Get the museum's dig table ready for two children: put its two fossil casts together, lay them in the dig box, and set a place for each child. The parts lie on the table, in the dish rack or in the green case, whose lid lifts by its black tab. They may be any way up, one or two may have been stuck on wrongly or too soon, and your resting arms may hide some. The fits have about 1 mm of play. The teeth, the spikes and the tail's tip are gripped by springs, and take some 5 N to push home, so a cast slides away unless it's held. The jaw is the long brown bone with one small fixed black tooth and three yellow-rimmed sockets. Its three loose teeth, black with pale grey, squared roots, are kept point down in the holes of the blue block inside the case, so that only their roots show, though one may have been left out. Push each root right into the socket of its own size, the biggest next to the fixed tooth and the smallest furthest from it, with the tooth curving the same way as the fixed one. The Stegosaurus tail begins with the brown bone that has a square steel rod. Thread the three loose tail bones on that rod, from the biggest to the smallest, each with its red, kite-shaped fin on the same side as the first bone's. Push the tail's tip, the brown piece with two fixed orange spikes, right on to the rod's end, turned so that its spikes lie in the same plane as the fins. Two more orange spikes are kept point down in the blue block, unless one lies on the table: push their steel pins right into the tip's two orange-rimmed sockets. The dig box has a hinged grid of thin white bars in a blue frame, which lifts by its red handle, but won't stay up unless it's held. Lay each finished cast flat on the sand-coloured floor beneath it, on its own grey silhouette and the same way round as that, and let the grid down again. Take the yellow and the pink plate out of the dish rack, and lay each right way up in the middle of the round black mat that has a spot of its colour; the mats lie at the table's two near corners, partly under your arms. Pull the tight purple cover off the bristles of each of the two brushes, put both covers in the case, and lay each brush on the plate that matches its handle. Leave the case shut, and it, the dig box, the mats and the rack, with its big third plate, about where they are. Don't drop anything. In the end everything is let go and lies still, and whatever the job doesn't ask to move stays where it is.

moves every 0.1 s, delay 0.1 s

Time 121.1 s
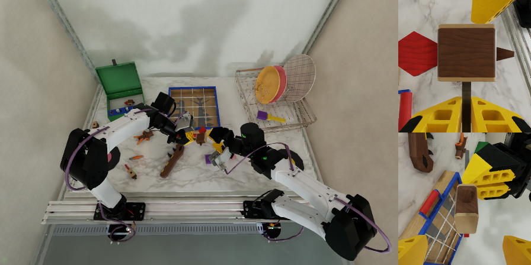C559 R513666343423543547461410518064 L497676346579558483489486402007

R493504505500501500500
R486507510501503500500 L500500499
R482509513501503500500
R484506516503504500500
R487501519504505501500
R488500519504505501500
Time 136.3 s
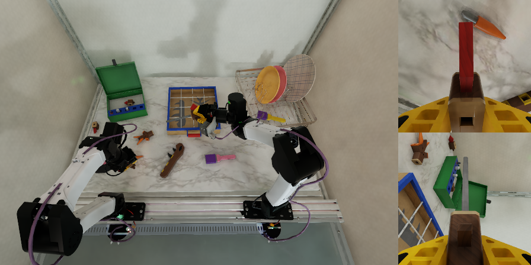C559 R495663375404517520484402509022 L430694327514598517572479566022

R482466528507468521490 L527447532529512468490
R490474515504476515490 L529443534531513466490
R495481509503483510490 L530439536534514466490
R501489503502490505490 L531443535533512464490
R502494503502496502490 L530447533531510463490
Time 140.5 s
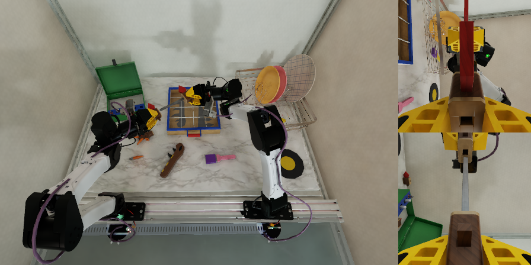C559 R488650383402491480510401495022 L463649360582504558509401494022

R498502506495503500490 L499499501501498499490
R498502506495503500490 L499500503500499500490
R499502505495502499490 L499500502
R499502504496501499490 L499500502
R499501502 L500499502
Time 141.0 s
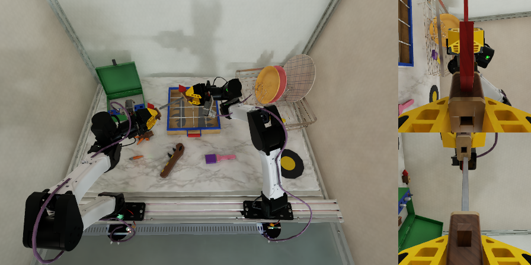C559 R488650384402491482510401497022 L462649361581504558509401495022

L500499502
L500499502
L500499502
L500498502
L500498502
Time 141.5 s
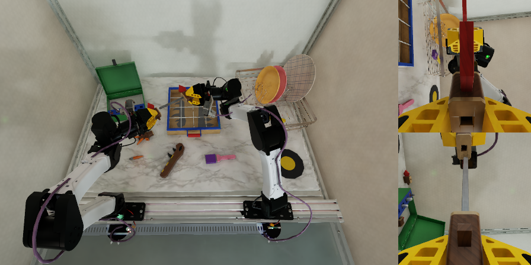C559 R488650384402491483509400499022 L462649361581504558509401495022

L499498501
L499498501
L500498501
L500498501
L500498501
L498495503501499498490
R500499500 L497492505501499495490
L497491507500499494490
L495490508501498494490
L496490505503499496490
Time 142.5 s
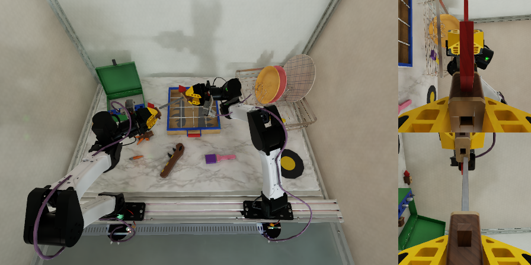C559 R488650384402491483509400499022 L462650362581503559506400498022

L497489502505499498490
L499490501504499498490
L499491500503500498490
L499496500501500499490
L500500500500500500490
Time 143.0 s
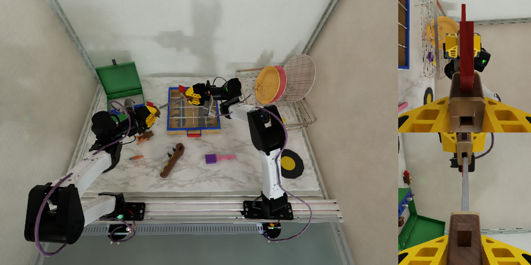C559 R488650384402491483509400499022 L462649363580501559504400497022

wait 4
R497500497
R493500494500498500490
R491499492
R489499491501497500490
R493499494
R498499498
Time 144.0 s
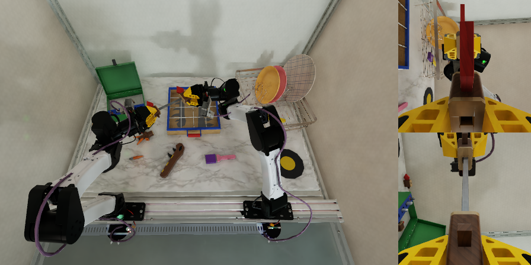C559 R486650383402491481509400500022 L462649363580501559504400497022

hold
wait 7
L506503504498499501490
L512505509497499502490
L516505513496499503490
L518507515496499503490
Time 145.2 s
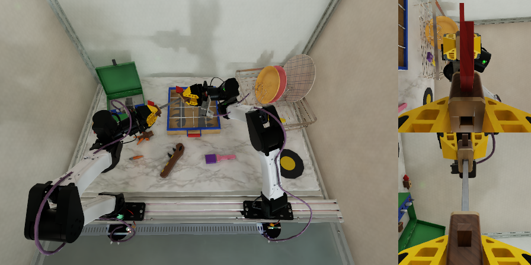C559 R485650383402491480509400500022 L463648364581501559504400497022

L517507515496499503490
L517506514497499504490
L517506514497499504490
L517506514497499504490
L512505511496498502490
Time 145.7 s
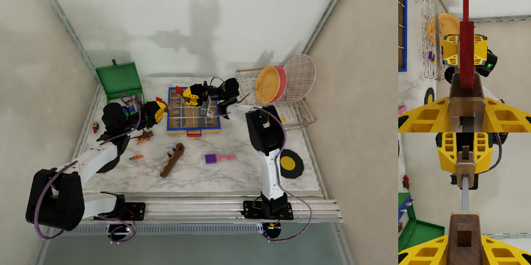C559 R485650383402491480509400499022 L470649369582505557507400499022

L506505507496498501490
L502505503497498501490
L501505503498498501490
L500503502499499501490
L499501502500499501490
L499501502
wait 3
L500501501500500501516
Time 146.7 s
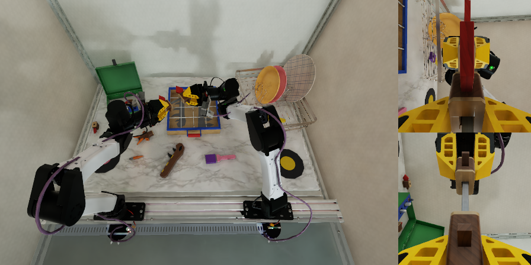C559 R485650382402491480509400499022 L472649370582507557508400500022

L500501501500500500516
L500501501500500500514
hold
hold
hold
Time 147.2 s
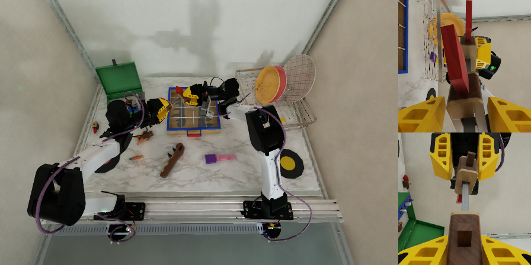C559 R485650382402491480509400499022 L472650370582507557509400500035

L486503486499500500500
L472507471497501500500
L459508461497500501500
L457507456497502501500
L456511468501502509500
L453518480503501518500
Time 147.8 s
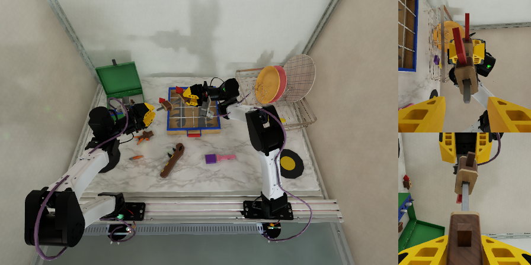C559 R485650382402491480509400499022 L457648364578507562510401499035

L446539493500497527507
L441548500500494534507
L440553500501493537508
L440558499501493538505
L438559499503492540506
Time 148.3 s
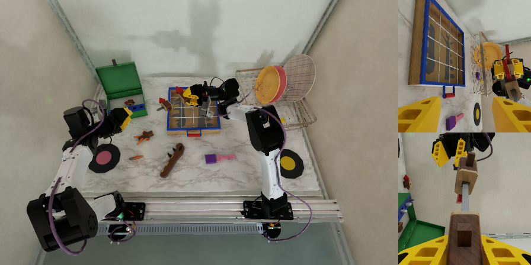C559 R485650382402491480509400499022 L431660365562530572544410500044

L436556502506491542500
L433551505507490544506
L431550506507490544505
L429547508508489544506
L426542510509488545500
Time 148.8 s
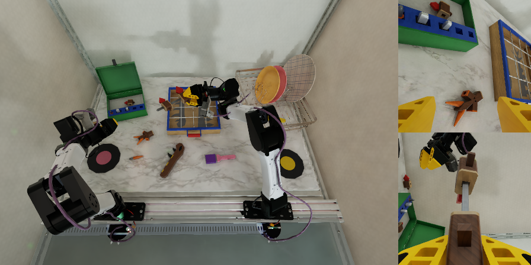C559 R485650382402491480509400499022 L405680367530551581581442506053

L424537511511487546506
L422531513512487547505
L429519521513488543505
L437507529515490538500
L460499531514494526500
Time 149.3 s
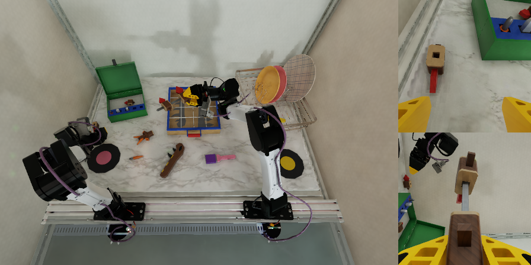C559 R485650382402491480509400499022 L379700371494553585597485517061

L477495532513497516500
L487487526512498511500
L493487521510499508500
L498489512507500506500
L499491508505500505500
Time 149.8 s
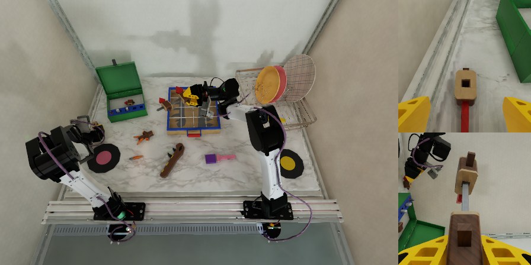C559 R485650382402491480509400499022 L370703379483544588598499520061

L500492506504500503500
L500493505504500502500
L500497502502501501500
L499500500501501500500
hold
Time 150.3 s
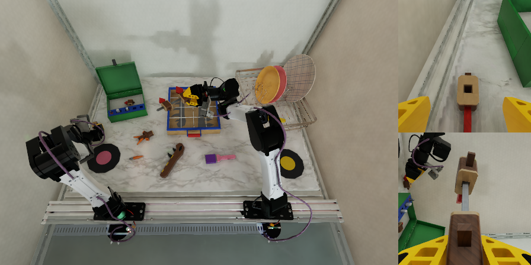C559 R485650382402491480509400499022 L370703380482543588598501520061

hold
L502501500
L502501500
L502501500
L502500500
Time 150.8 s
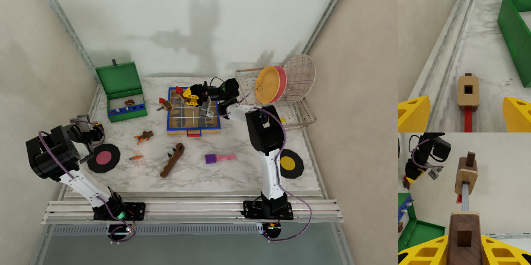C559 R485650382402491480509400499022 L370703380482543588598501520061

hold
L502499500
L502499500
hold
L502499500
L502499500
L502499500
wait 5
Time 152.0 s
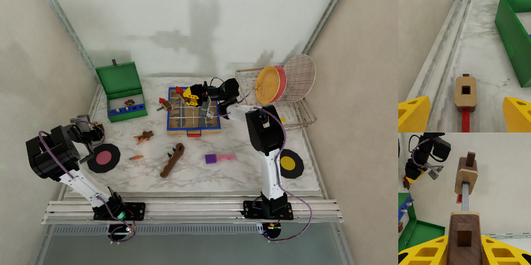C559 R485650382402491480509400499022 L370702380483542589598501518061

L502504508502500500500
L504508516504501499500
L501511519503500499500
L497507520503498500500
L496500521504498502500
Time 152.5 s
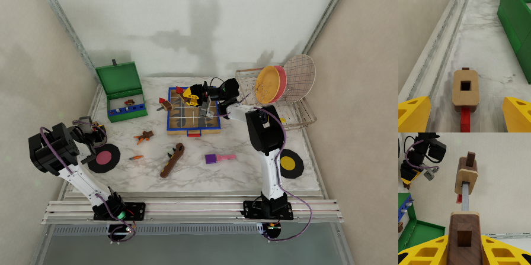C559 R485650382402491480509400499022 L370708382484543589598499518061

L495500520503498503500
L496499514502498503500
L497497510501498504500
L498495507501498503500
L498495507501498502500
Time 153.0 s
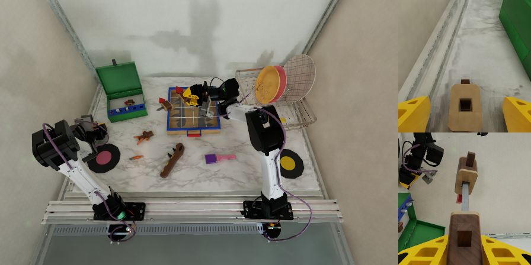C559 R485650382402491480509400499022 L369710386484541590598499518061

L498499504499498501500
L497502501498499501500
L497502501
L497502501
L499502502
L499502502
L499502501
L498503501
L499503501
L498503501
L498503501
L498503501
L499503501
L498502501
L498503500
L498503500
L499503500
L502507500496499500500
L506511501494500499500
L506511501494499498500
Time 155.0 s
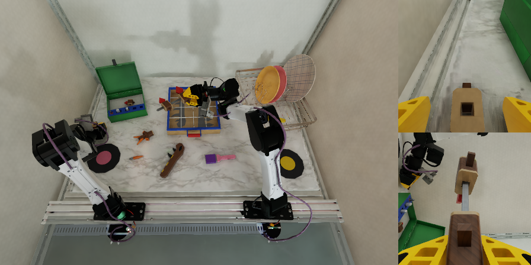C559 R485650382402491480509400499022 L369709386483540590598500518061

L506510501495499497500
L504508500496499498500
L502507500496499499500
L499503500498499500500
L496499500500499501500
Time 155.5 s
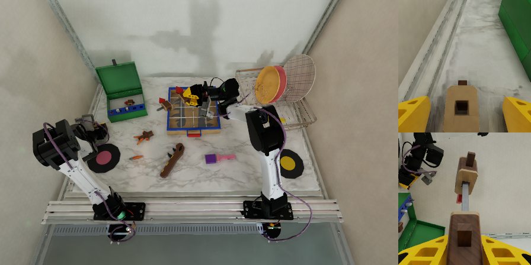C559 R485650382402491480509400499022 L370710387484542589598499518061

L497499500
L497499500
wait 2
L500500501500500501465
L500500500500500500465
L500500500500500500460
L500500500500500500472
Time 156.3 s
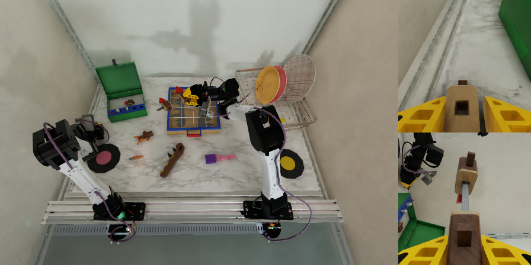C559 R485650382402491480509400499022 L370710387484542589598499518025

L500500500500500500480
L500500500500500500480
L500500500500500500480
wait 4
R507500498489502499490 L503483501
R514500496479503498490 L506465501499499498490
R516499492469503496490 L519452501499503492490
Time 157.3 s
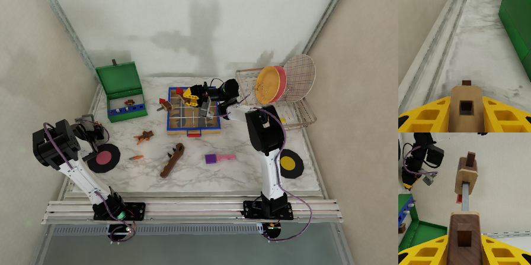C559 R486652382402491481508400506022 L370710386484543589598499518022

R517489489467502496490 L530442501499506487490
R516479487466501497490 L546450500498509480490
R517472487467501498490 L559465497494512473490
R518472488466502499490 L566475493491513469490
R519476488465502498490 L567476491490513467490
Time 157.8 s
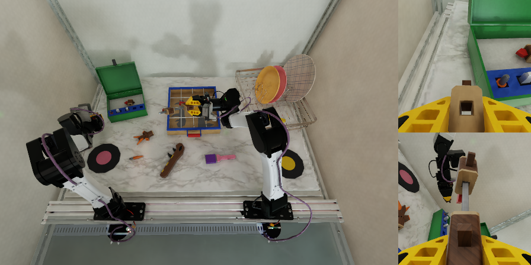C559 R488659377401492486499416555022 L381691387497544590598486510022

R519478489464502498490 L567471491491513467490
R518478489464502499490 L566467491492513468490
R518478489464502499490 L567466491492513468490
R518479489464502500490 L567466490492513467490
R518479489464502500490 L567467489492513467490
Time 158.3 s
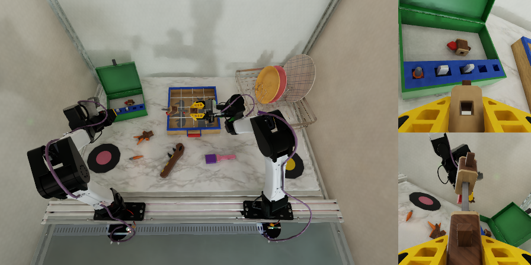C559 R492661373401493492496458591022 L403682387526547584588453498022

R517479489465502501490 L567467488492513467490
R517480489465502501490 L566471488493513467490
R517481489464502501490 L566473488494513468490
R517482489463503502490 L564478489493513468490
R517483489462503502490 L563482490493512468490
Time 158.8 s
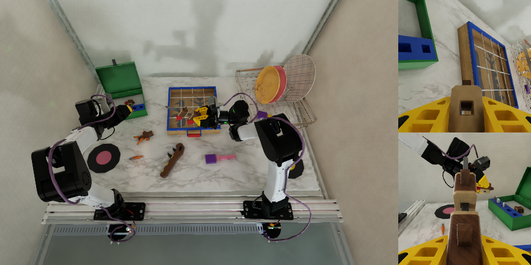C559 R496664368400495498497513599022 L426675385554539574565424493022

R516486489461503502490 L562484490493512469490
R516487490460502502490 L560485492494512469490
R516487490461502502490 L559485493494512469490
R516487490461503502490 L557483494495511469490
R516487489462503503490 L554479496497509470490
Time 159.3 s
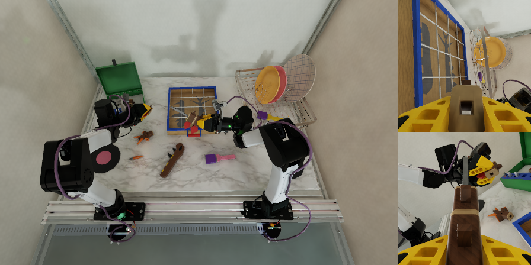C559 R500667364400497505502565576022 L449672384575522563533406494022

R516487489462503504490 L552476498498506470490
R516488490463503504490 L546477493499504476490
R515488490464503505490 L540478488500502481490
R514486491469503505490 L528476485504499488490
R512485492475503505490 L520476485507498493490
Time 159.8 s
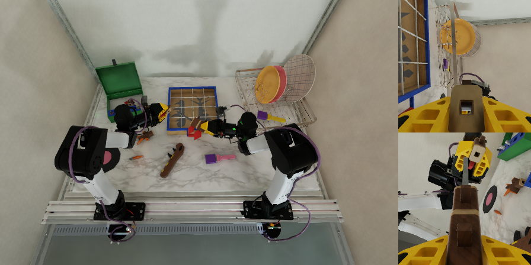C559 R505670359401500511503595531022 L470668382584502554504400496022

R510484494483502504490 L511484489506496496490
R509483496490501504490 L507486491505496498490
R507482498499500503490 L503486494503496498490
R507482498505500502490 L501486495502497497490
R506481498507500502490 L500486495503497497490
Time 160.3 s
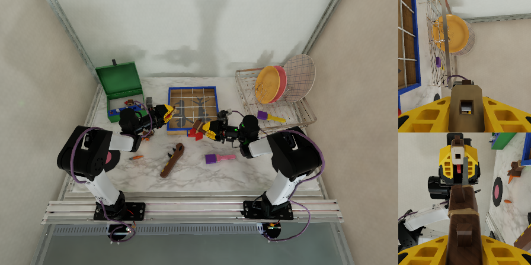C559 R506671357401501514502600504022 L474667379584498554502400494022

R506481498507500502490 L500487494503498498490
R503481497507499502490 L499488498504499499490
R500481495507498502490 L498489501504500500490
R501481495507498502490 L499489501504500499490
R501480495508498503490 L499489501504500499490
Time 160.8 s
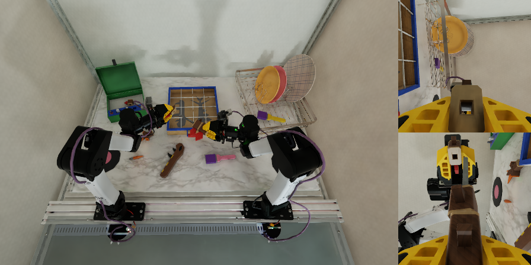C559 R506672358401502514502600502022 L474666380584498555501400494022

R502480496508498503490 L500489501504500499490
R502480496509498503490 L500489500504500499490
R502479496510498503490 L500489500504500499490
R502479496510498503490 L500489500503500499490
R502479496510498503490 L500489500503500499490
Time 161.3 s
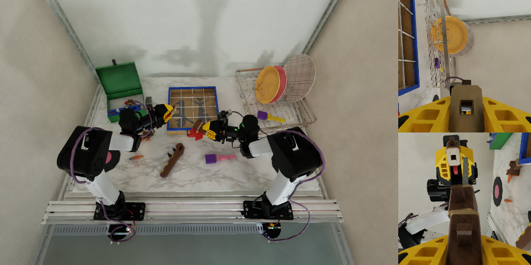C559 R506672358401502514502600500022 L474666380584498555501400494022

R502480496510498503490 L500490500503500499490
R502480496510498502490 L500489500504500499490
R502479496511498502490 L500489500504500499490
R502480496511498502490 L500490500503500499490
R502479496511498503490 L500489500503500499490
R502479496511498503490 L500489500503500499490
R500500500500500500490 L500500500500500500490
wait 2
R500497498
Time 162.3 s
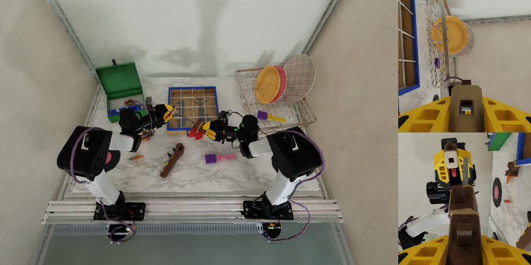C559 R506673358401503516502600497022 L474667380584498555501400494022

R500495497504498501490
R500495496504498501490
R500495496504498501490
R500495497504498501490
R500494497504498501490 L500499500
R499494497504498501490 L500500500
R499494497504498501490
R500494497504498501490
R500494497504498501490
R499494497504498501490
R500494497505498501490
R499494497505498501490
R500494497505498501490
R500494497505498501490
R500494497505498501490
R499494497505498501490
R499494497505498501490
R499494497504498501490
R500494497504498501490
R500494497504498501490
R499494497504498501490 L505504502497501498490
R499494497504498501490 L509507504495501497490
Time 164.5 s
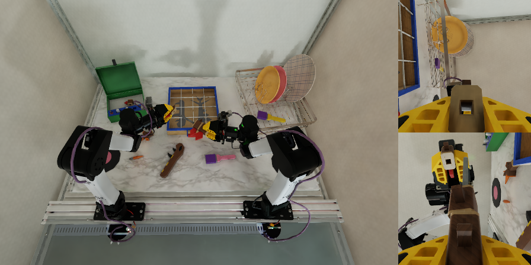C559 R506673358401503517503600496022 L474667380584497555501400494021

R500494497504498501490 L510510505494501496490
R500494497504498501490 L510507506494501495490
R499494497505498501490 L510504504496501495490
R499494497505498501490 L510503504496501495490
R499494497505498501490 L510503504496501495490
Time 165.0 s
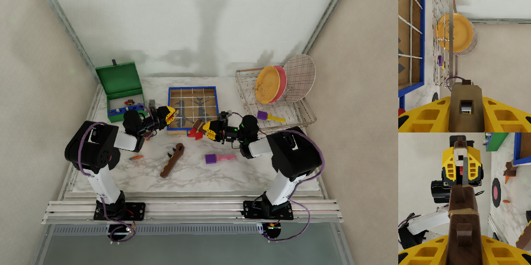C559 R506673358401503517503600496022 L476673381585499553498400502021

R499494497504498501490 L510503505496501495490
R499494497504498501490 L508500504499500496490
R500494497504498501490 L506497503501499498490
R500494497504498501490 L504494502
R500494497504498501490 L503493502500499498490
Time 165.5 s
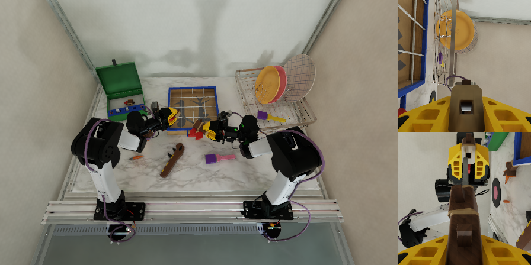C559 R506673358401503517503600496022 L478676382585499552495400505022

R500494498504498501490 L501494501500499499490
R500494498504498501490 L499494499
R500494498504498501490 L499495499
R500494498504498501490 L499495499
R500494498504498501490 L499494499
R500494498504498501490 L499495499
R500494498504498501490 L499495499
R500495498504498501490 L499495499
R500495498504499501490 L500495499
R500496499503499500490 L500495499
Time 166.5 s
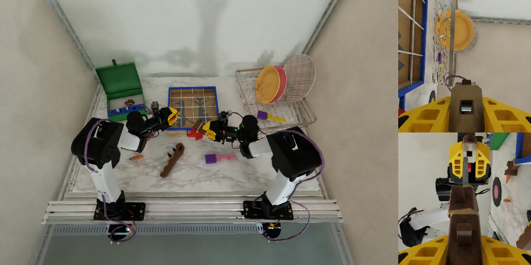C559 R506673358401503516502600497022 L478675382585498552495400505022

R500497500 L499495499
R500498500 L499495499
R500498500 L499495499
R500498500 L499495499
R500498500 L499495499
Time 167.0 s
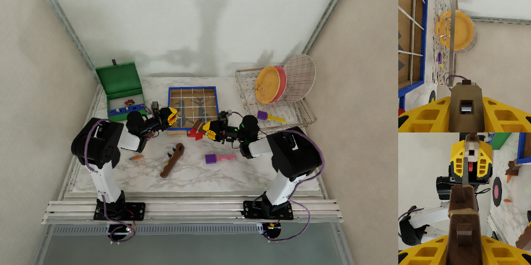C559 R506672358401502515502600499022 L478675382585498552495400505022

R500498500 L500495499
R500498500 L500495499
R500498500 L499495499
R500498501 L499495499
R500498501 L499495499
R500498501 L499495499
R500500500 L499495499
L499496499
